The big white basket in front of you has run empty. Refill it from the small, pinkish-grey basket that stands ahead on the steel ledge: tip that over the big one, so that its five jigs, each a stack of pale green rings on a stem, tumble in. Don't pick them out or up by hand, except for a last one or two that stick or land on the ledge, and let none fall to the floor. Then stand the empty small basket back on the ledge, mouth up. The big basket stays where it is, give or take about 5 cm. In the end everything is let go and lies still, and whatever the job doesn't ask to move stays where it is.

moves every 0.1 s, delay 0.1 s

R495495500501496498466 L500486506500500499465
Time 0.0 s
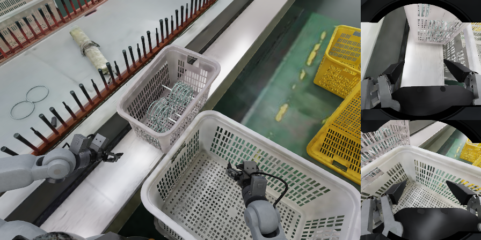C557 R565723343504557582600500495099e576680191 L427725358535577554587496450098e319647290

R491490501501491496466 L500473513501500499465
R490488501501490496474 L500465519503499498474
R492487502502491496492 L500467520502499498492
R492487502502491496500 L502468522e509476496
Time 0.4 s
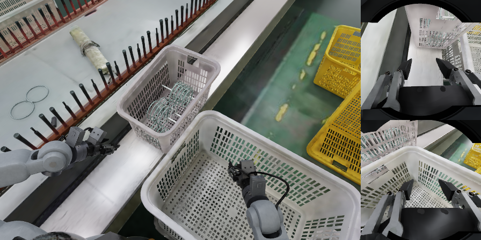C557 R560719344495556583599495509065e576681191 L427714363536576554587494450064e320644289

R492487502501491496500 L502468524502499499500e511472496
R492487502501491496500 L501471526
R491487502501491496500 L503474527501499498500
R491488501502491496500 L504474528
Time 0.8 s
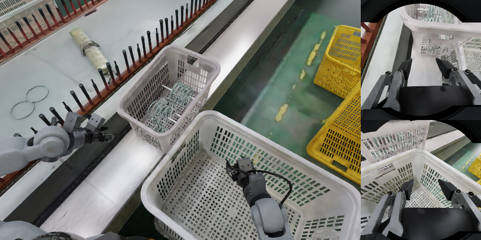C557 R555715344487556582597489523065e576679191 L429703373537574556587494451064e324635289

R491487502502490495500 L504478529501499499500e518474503
R491487502502490495500e502490504 L506479532502499499500e521471504
R492487503502491496500 L505481533
R491489502501491496500 L506484534501499498500
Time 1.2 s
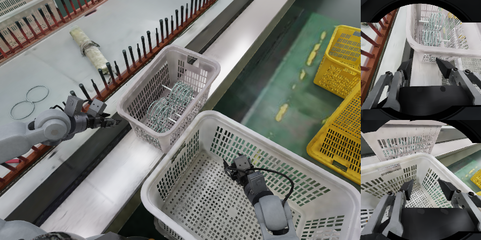C557 R551710344478554581592483536065e577677193 L431695384538573557587493451064e331626291

R490489502501490495500 L508485535
R490488502501490495500 L507486534502499498500e524481510
R490488502502491496500 L509487535e527480510
R490488502502491496500 L508491536
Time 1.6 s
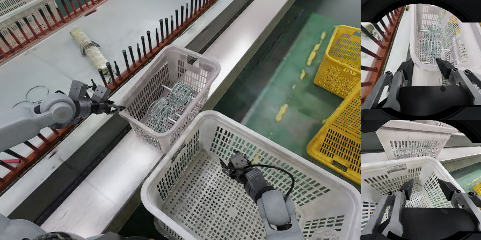C557 R546706345470555578584477548065e578673196 L436689397540571558587492451064e339621296

R490490502501491496500 L508492536501498499500
R490488503502490495500 L510492536502499498500
R490489502502490495500 L511494536
R490489502501491496500 L510496535501499499500e528492516
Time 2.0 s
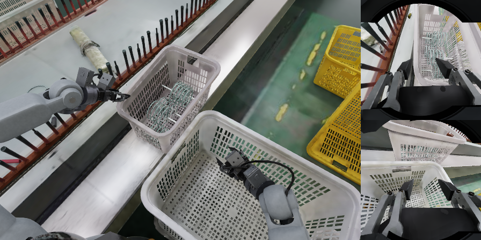C557 R541703345462555574575471560065e579668199 L440688411540570559587491451064e349618303

R490489502501491496500 L511495535502499498500e529492515
R490489502502490495500 L510497536
R491491502502491496500 L508500534
R495494502501495497500 L505499522
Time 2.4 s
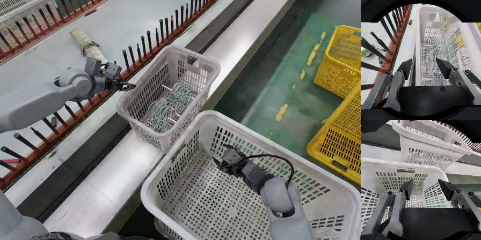C557 R536699345455556570564466569065e579663202 L444687424541568560587490452064e358617309

R496496502500496498500 L505497518501499499500
R494495501500495498500 L506499517
R495495501501496498500 L507500516501500499500
R496496501501497498500 L505499513e513498505
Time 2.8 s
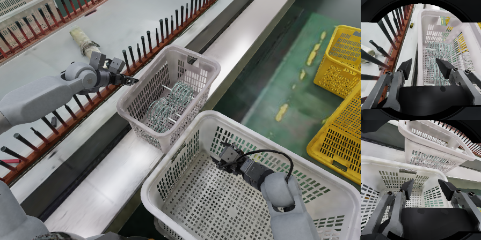C557 R533697346453557567559463572065e580660205 L446687430541567561587490452064e364618314

R497498501500497498500 L504500511e513497503
R497497501500497499500 L503500509
R498498501 L501500508
R499498501501499499500 L502500506500499499500
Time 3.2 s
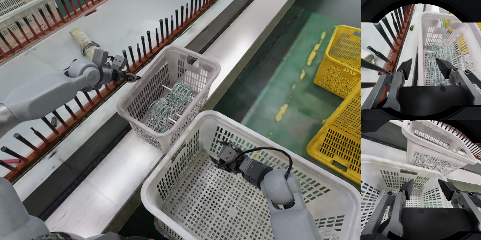C557 R532697346451558566556463574065e580658206 L448687434542567562587490452064e367618315

R498498501501498499500 L502500506
R498498501 L503501506
R498498501500498499500 L504500505
L503499503
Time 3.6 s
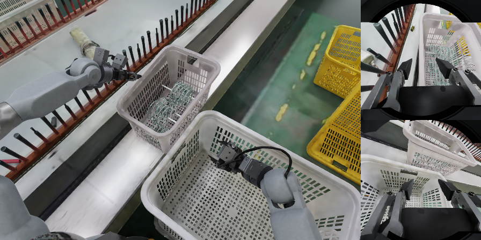C557 R531696346450558565553461575065e580658207 L448687436541567562588490453064e369619317

L502499501
hold
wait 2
L507510509
L513520518
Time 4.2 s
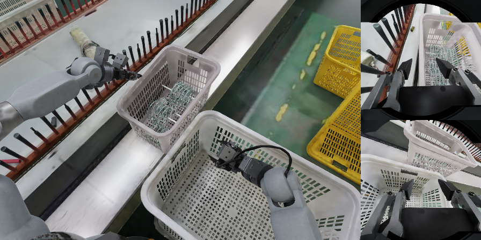C557 R531696346450558565553461575065e580657207 L449687437542566562588489453064e370619318

L512523519
L508520516501499500500
L506517513
L505518508
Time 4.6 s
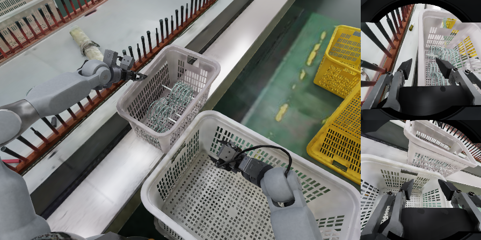C557 R531696346450558565553461575065e580657207 L454696443542566562588489453064e376624323

L504513506
L503510505
L502509503
L501508502
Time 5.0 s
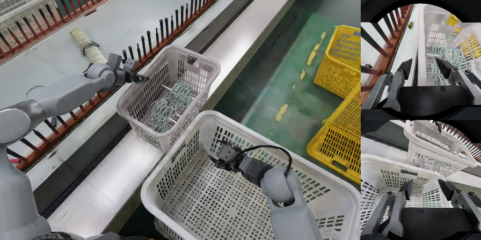C557 R531696346450558565553461575065e580657207 L455702446541566563588489453064e378627326

L501507502
L501506502
L501506502
L501505502
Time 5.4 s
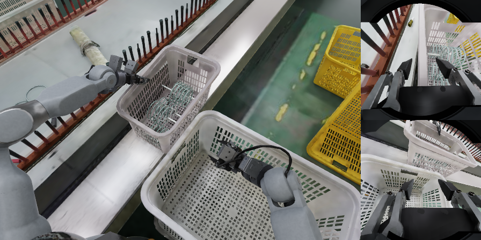C557 R531696346450558565553461575065e580657207 L456705446541566563588489453064e379628327

L501506501
L500504501
L500502501500500500460
L500500500500500500460
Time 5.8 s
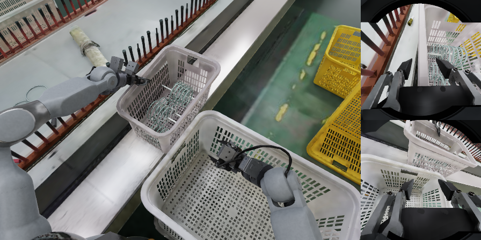C557 R531696346450558565553461575065e580657207 L456706447541566563588489453059e379629328

L500500500500500500460
L500500500500500500465
L501500500500500500476
L501499499500500500479
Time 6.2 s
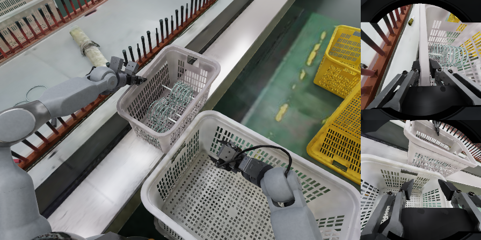C557 R531696346450558565553461575065e580656208 L455706447541566563588490453021e379629327

L501499499500500500479
L501500499500500500479
L501500499
L501499499
L501499499
L501500500
L501500500
L501499499
L501499499
L501500500
L501500500
L501499499
L501499499
L501500500
L501500500
L501499499
L501499499
L501500500
L501500500
L501499499
L501499499
L501500500
L501500500
L501499499
L501499499
L501500500
L501500500
R490496500501493497500 L496499492
R480491501502486494500 L490500485500502500490
R476489503502483492500 L483500477500504500490
R477490503502483492500 L478500473500504500490
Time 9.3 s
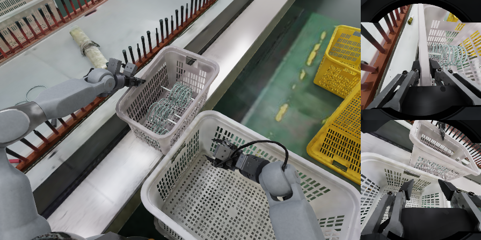C557 R524693346444560557537456582065e579651213 L452706442543566562587490451022e373627325

R479491503502484493500 L477501470499504500490
R480492503502485493500 L479501468499505500490
R486495503501489495500 L485501476499504500490
R485496503501489495500 L485501475
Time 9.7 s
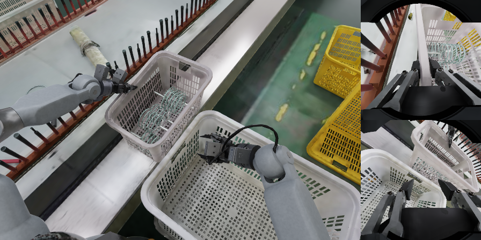C557 R515690347439565546514452587065e577642223 L443706432546566560584489447023e362624318

R482496503502487495500 L482501472500502500490
R484495503502490495500 L485502476
R485496503501490495500 L485502476
R481497502502486494500 L481502471
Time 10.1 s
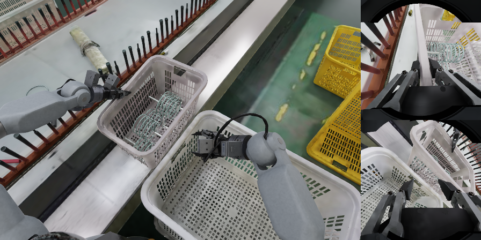C557 R508689347437568537496450586065e574637231 L436706423547566559584490446023e352623311

R484497502502489496500 L484502476
R485498502501490496500 L485502476
R481499502501487494500 L481502472
R482498503501489495500 L484502476
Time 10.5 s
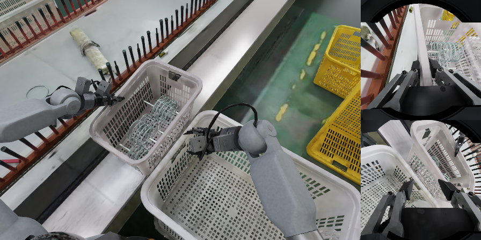C557 R502688347436572528479449583065e571633238 L430706415547566559583489446023e345623305

R484499503502489495500 L483502476
R482500503502487495500 L480502472
R483500502501489496500 L484502477
R482501503501488495500 L484502477
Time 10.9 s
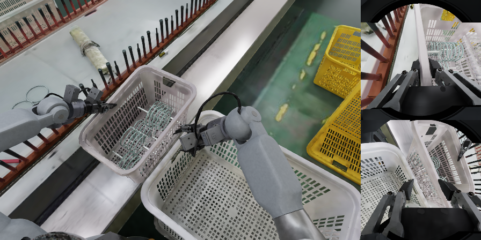C557 R493688348437576517459449576065e566629249 L422706405547566559583489446023e334626295

R481502503502486494500 L482502475
R483501503502490496500 L487502481
R486501503502491496500 L495502491
R485503502501489495500 L499502497
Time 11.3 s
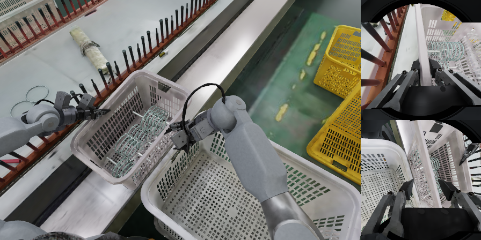C557 R487689348441580509444451567065e560627257 L417706399547566559583489446023e328628289

R482503502501489495500 L500502498
R491501502501495498500 L500502498e504493499
R494501502501496498500 L500502498500501500527e505492499
R494502501501495498500 L500502498500501501527
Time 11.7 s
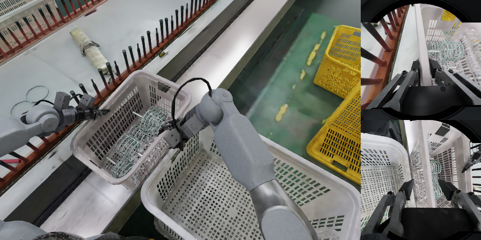C557 R482690349444583504435453560065e557626262 L417706398547566559583489446024e329627288

R492502501501494498500e496505511 L500501499499500501523
R494502501500496498500e498506510 L500500500500500500508
R493501501500496499500
R494501501501496498500
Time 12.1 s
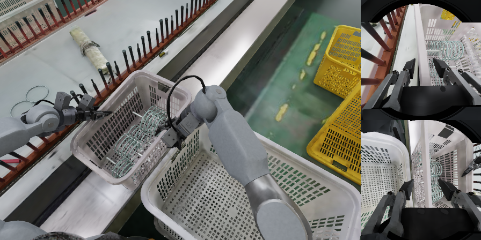C557 R479691349446584500429455555065e555626266 L417706398547566559583490445048e330626288

R495501501501496498500
R495501501500497499500
R497501501
Le503496499
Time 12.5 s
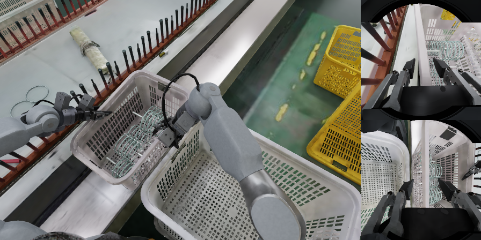C557 R477691349448585498426456551065e553626268 L417706398547566559583490445049e330626288

Le503496499
hold
hold
hold
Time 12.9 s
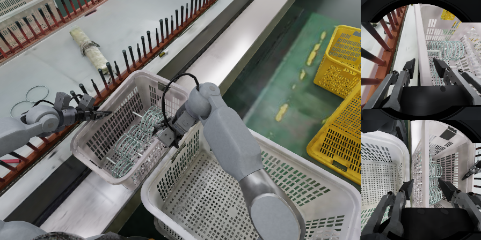C557 R477691349448585498426456551065e552626270 L417706398547566559583490445049e333624290

R497506501498499498500 L508502512495498502500
R494513503495497495500 L515504525491497503500
R493516503495497495500 L515500530493497503500
R493518503495498495500 L511502528494496503500
R494519502494498495500 L511503525495497503500
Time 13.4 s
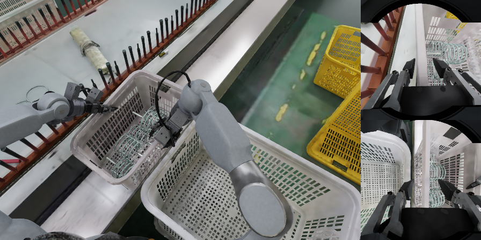C557 R475696350454588491422464551065e547627276 L423709406542575552586486450049e344619299

R492518501494498496500 L509502522496497502500e534489519
R496513501496499497500 L505502516497498501500e528490512
R498511501 L502502512
R497510500 L500504509
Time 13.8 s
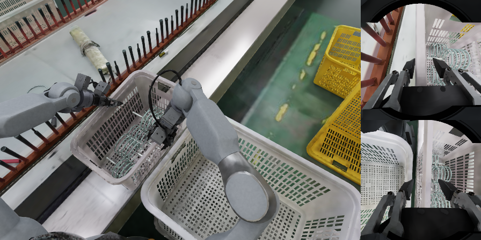C557 R472702350458589485419470551065e542628281 L426709413539577550587486453049e354616305

R497510499 L502503506
R496509498 L503501504e511496503
R497508498 L503500504e511494502
R498507498 L500501504
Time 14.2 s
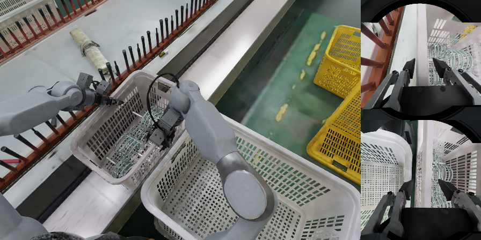C557 R471705350457589485419470551065e542629282 L427710414539578549587486453049e357615307

R498507498 L500501504
R498507498 L501502504
R498506498 L502501503
R499504498500500500460 L502500502500500500460
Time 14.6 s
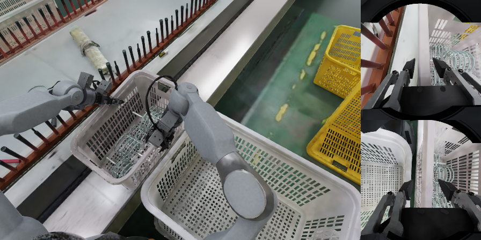C557 R470707350457589485419470551065e542630282 L427711416539578549587486453049e359615307

R500502499500500500460e503505501 L501500501500500500460e505497500
R501502499500500500460e503504501 L500500501500500500462e505497500
R500501500500500500465 L501500500500500500479
R500500500500500500477 L501500500500500500479
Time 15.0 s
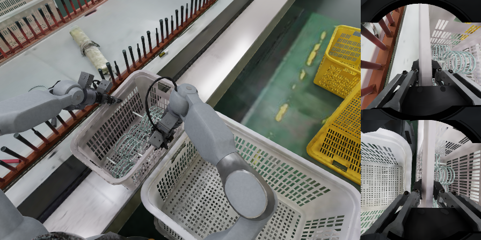C557 R470708350457589485419470551021e543630282 L427711416539578550587487453022e360614307

R500500499500500500480 L501500500500500499479
R500500499500500500480
R501500500500500499480
R501500500
R500500499
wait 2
R501490498 L502485498
R502481496500500500490 L503471497
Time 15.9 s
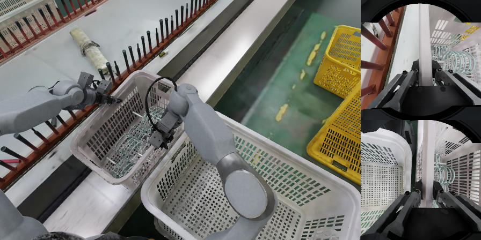C557 R470707349458589485419471551021e543630281 L427711415539578549587486453022e360613306

R500471489503501503490 L504454492504500503490
R499467484506501505490 L506441489508501504490
R499473479507501506490 L508446485509502504490
R497481478507501506490 L507456483508502504490
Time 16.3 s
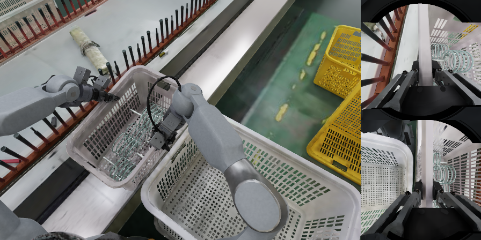C557 R471698344454588490421465551020e549627273 L428695409535578552587492452021e360607297

R497485477506501506490 L507461482507502504490e508479467
R497488485504500504490 L505470490506501502490e510483476
R497489486505500504490 L506470490507501503490
R496490482507501505490 L507466486508502504490
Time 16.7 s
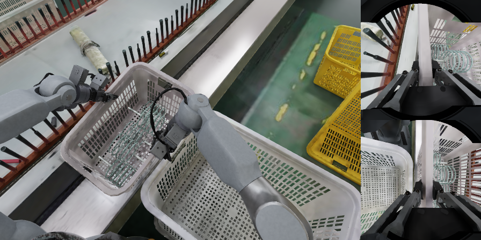C557 R472695337450586496424458549021e557626262 L430686402532576556587500450021e362600287

R496487478508502506490 L509459483509502505490
R496489485505501504490 L507469490507502503490
R497491486506501505490 L508471489507502504490
R497492484508502506490e522518473 L511466487509502505490e513487470
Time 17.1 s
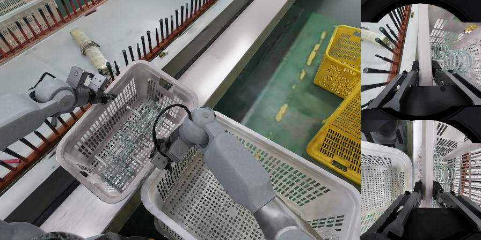C557 R471693331446584503427451548021e563627253 L432677397530574560585507449021e364597278

R498490481508502507490e525522468 L515458483511503505490e515487464
R496492487506501505490 L510469490508503503490
R497494489506502505490 L512471491508503503490
R500494489508503506490 L517466490510504505490
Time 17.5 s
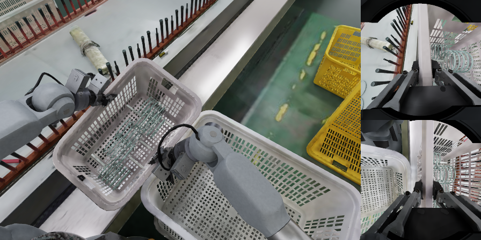C557 R472692325440579513433442545021e571635242 L436668390527570566583518447021e368593268

R501492487509503507490 L523458487512505506490
R499493491507502505490 L516469492508503503490
R501495495507503504490 L519472496508504503490
R504496498508504505490 L525469498510505504490
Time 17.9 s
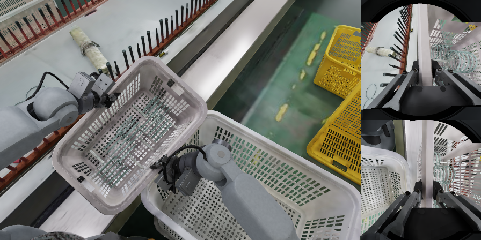C557 R473692321436573523439433542021e576641232 L442660386526566571579528445021e371592262

R506495499509505506490 L533462497512507504490e506498495
R503495500506504504490 L524469498509505502490e499500499
R504496503506504504490 L525474501508505502490
R508497508508505504490 L531475505509506503490
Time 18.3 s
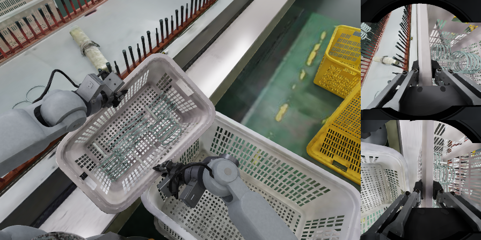C557 R476692321435568533444427540021e578647224 L450652385528560575573537443021e373591262

R511498510508507505490 L539470506511508503490
R506497507505505504490 L528475504508506501490e502500509
R507497509505505503490 L527478505507506501490e501501513
R510498514507506503490 L533477508507507501490
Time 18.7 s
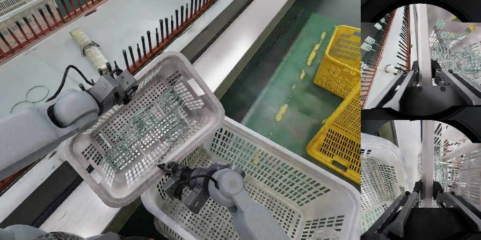C557 R480692324435562543450422538021e580653218 L461648386531555577567545441022e377590265

R513499517508508504490 L541473509509508501490
R509498512505505503490 L529477506507506500490
R508498512504505502490 L528480506507506500490e502503516
R511498518506507502490 L534478510508508500490e503504522
